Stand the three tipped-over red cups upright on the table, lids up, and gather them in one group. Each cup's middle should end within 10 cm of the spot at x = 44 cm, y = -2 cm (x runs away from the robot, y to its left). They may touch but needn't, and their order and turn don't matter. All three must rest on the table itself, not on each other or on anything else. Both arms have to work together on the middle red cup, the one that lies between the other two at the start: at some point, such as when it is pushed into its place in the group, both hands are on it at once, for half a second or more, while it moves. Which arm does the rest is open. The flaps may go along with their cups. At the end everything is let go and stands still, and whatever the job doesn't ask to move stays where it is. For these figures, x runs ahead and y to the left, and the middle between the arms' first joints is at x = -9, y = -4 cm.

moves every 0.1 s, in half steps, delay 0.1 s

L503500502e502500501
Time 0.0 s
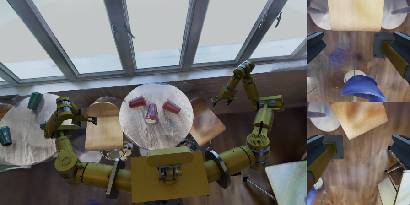C562 R615799396502600498599498510092e654746368 L379795357500600503600500510093e343749330

R497504496 L517500511500504496500e508500507
R497504496 L532500520499510493500e516502513
L546500528499514490500e523500520
L560502536500518488500e529500525
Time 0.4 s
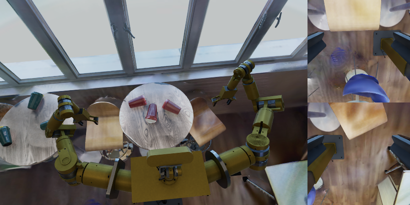C562 R615799396502600498599498510092e654746368 L384796360503600502600497502093e346750333

L571502541500522488500e536500529
L580502546498526487500e545498534
L587504553499528486500e550498537
L593504559502528485500e555498537
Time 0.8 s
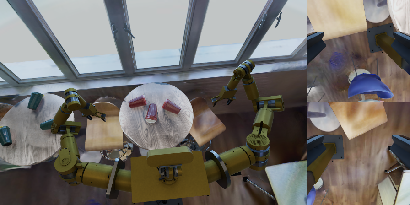C562 R615799396502600498599498510092e654746368 L399797369513599499598487482093e354750339

L598504559502530488500e559496537
L600506560504534489500e566492537
L600508562506536490500e570492534
L600512562509534491500e571490533
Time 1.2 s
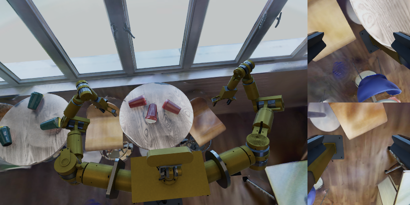C562 R615799396502600498599498510092e654746368 L419799382520598497588480457093e367749346

L599512561510534494500e573490529
L593514559511536497500e577486526
L590514557513536498500e577486522
L584516555513536501500e574484518
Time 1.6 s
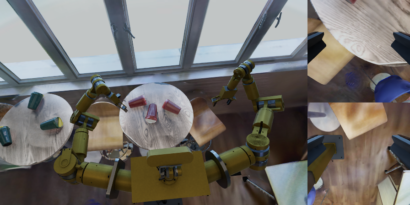C562 R615799396502600498599498510092e654746368 L438803395523597499571483432093e382746351

L577516552512534502500e574482516
L571514549514532503500e572484510
L563512544515532506500e565484506
L553512541515530506500e562484504
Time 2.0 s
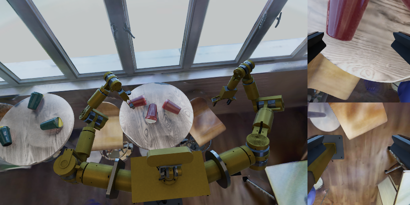C562 R615799396502600498599498510092e654746368 L452808406520598504551493414093e396743354

L546510537512526507500e555486500
L540508531510524506500e550484500
L533502527510520506500e541488500
L527502522509514505500e533490498
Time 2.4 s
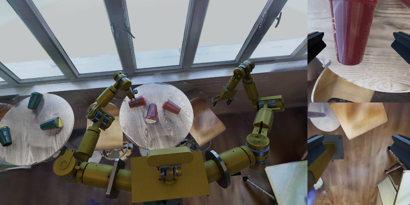C562 R615799396502600498599498510092e654746368 L459810413516598509534503406093e406741354

L521500516507510504500e524492497
L512498511503506502500e514496499
L506498506e505498498
L505496503
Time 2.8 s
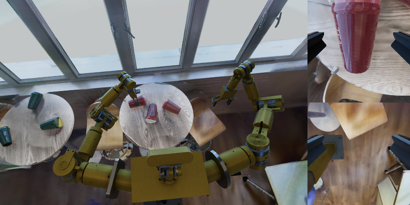C562 R615799396502600498599498510092e654746368 L461811415514598511528506404093e410739354

L503496502
L503496504
L503498502
hold
hold
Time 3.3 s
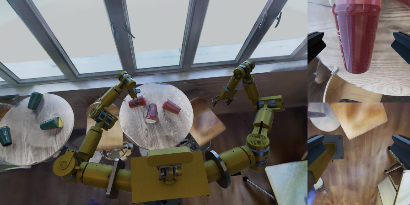C562 R615799396502600498599498510092e654746368 L461810415514598511529506404093e410739354

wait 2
R485502503499496502500e491502504
R444510515498484508500e468504512
R390518526498470515500e437508522
R344522530499458518500e407506528
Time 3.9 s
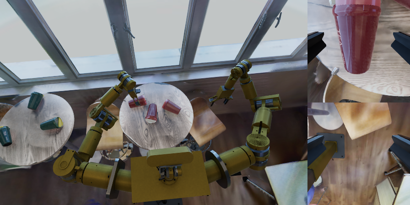C562 R604802399497600496598504522092e646747370 L461810415514598511529507404093e410739354

R312524531502448517500e382498531
R290522523506442515500e365490528
R292518513509438509500e357480519
R305512506513438505500e360470509
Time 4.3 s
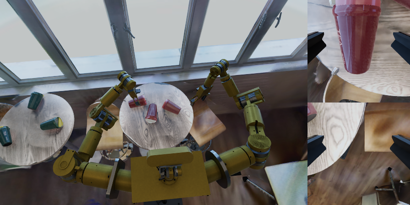C562 R564808406489599497579511560092e623745375 L461810415514598511529507404093e410739354

R324508501515442502500e368464498
R356504496515450497500e388464493
R393500496514462496500e415470489
R437498497510478499500e450482491
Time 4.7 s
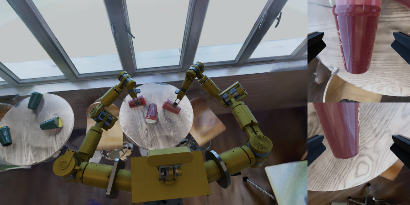C562 R533810407490599504551501586092e601740375 L461810415514598511529507404093e410739354

R474496497504492500500e481492497
R494498499
hold
hold
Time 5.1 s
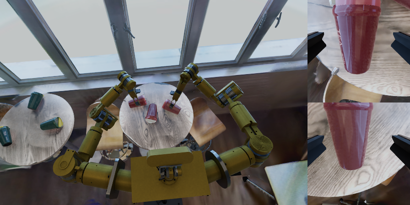C562 R530810407490599506549500587092e597738374 L461810415514598511529507404093e410739354

hold
R495502497499500502500 L498512503498500499500
R490506494498500503500 L494522506497502498500
R489510491496498503500 L495526504495502497500
R490512492496498503500 L498528503
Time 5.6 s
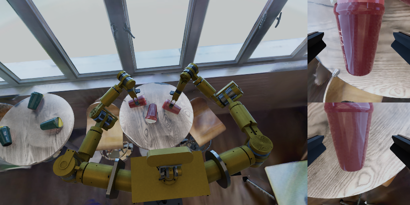C562 R529810406489599505548501588092e597739374 L461814416516598509528505404093e410739354

R494508494 L499520502497500498500
R494512494 L500522500
R493516496499500502500 L502526501
R495514497 L500522500
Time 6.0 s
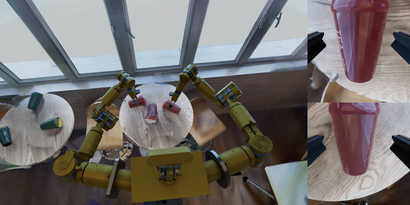C562 R527813405487599504548503588092e596741373 L461818417517598508528503404093e411740353

R497520498 L503522499
R495526497499500502500 L504524500
R497522498 L503520499
R498522499 L503516499
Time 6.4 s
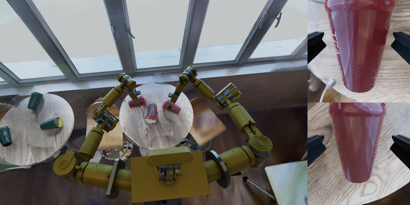C562 R526817405486599503547504588092e596743373 L462823417517598507528502404093e412742353

R497526498 L503516499
R497528498 L503518499
R498518499 L503512499
R498518499 L501508498
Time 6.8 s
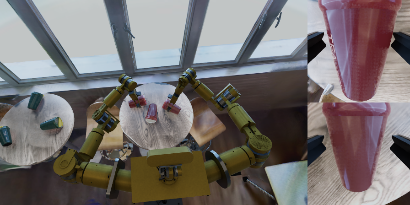C562 R525821405486599503548504588092e596745372 L462826417517598507528502404093e413743352

R496526500 L500510500
R497524498 L500510500
R499520497 L500504500e502490501
R498518499 Le501490503
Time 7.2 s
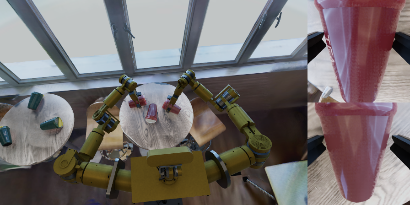C562 R524826405486599504548504588092e596747371 L463827416518598507527502404093e413743352

R500510500500500500493 L497500501499500502493
R501502498500500500493 L500500500500500500493
R500500500500500500486 L502500501500500500486
R500500500500500500486 L500502500500500500486
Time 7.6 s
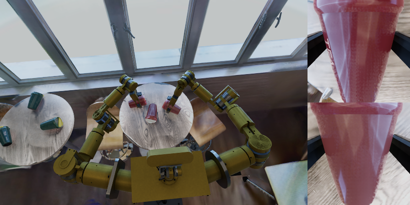C562 R524827405486599504547504588082e596748371 L462827417517598507528502404082e414743352

R500500500500500500486 L498502499500500500486
R500500500500500500486 L500500500500500500486
R501500498500500500493 L497500501500500500493
R500500500500500500493 L500500500500500500493
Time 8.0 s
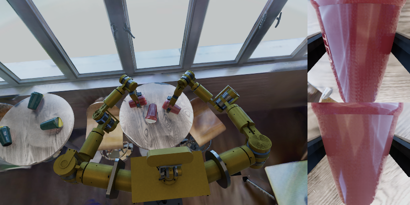C562 R524827405486599504547504588079e597748371 L463827417517598507528502404079e412743352

R499488502502500505493 L502488501501500494493
R497474501505498512490 L502474501504500489490
R482470520510498524490 L507468504509498475490
R467468534514496533490 L514468508512496466490
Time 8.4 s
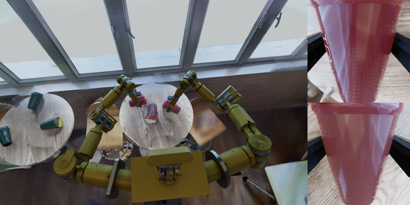C562 R521822406476597507545505589079e602751371 L465822417527596511528503404079e405747352

R468470537513496535490 L517470507510498465490
R472474535514496533490 L518474508510498465490
R474478531514498533490 L521476507512496466490
R477480526513496535490 L518478505510496465490
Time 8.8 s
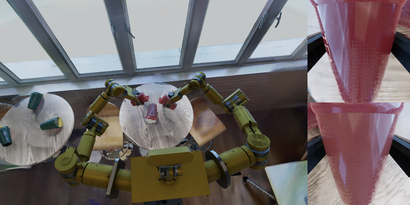C562 R512815414450585516540506591079e616759370 L471815420551583520530504405079e389759347

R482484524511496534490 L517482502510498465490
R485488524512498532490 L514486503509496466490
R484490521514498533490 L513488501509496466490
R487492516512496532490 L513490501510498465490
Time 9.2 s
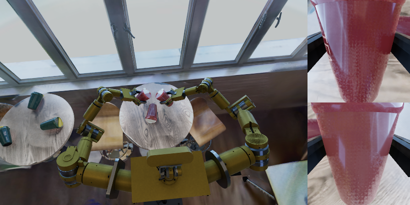C562 R506809419429567523535506594074e627769364 L476810421571565528533504406079e380771338

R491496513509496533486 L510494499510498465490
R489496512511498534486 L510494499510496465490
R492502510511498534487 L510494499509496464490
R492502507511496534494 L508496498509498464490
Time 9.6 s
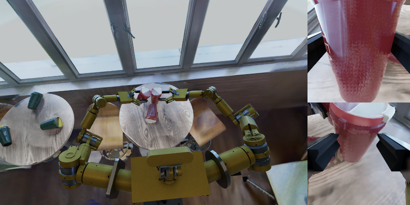C562 R503806423414543526530503595054e632780353 L478806422585540535536505407079e377782327

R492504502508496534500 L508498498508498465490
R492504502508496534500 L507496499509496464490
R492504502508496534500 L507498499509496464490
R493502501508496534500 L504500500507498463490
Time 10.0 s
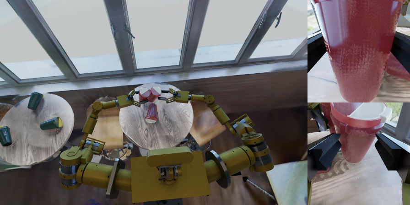C562 R502804424405517524525499597053e627790343 L480805422591513538538504408078e381789320

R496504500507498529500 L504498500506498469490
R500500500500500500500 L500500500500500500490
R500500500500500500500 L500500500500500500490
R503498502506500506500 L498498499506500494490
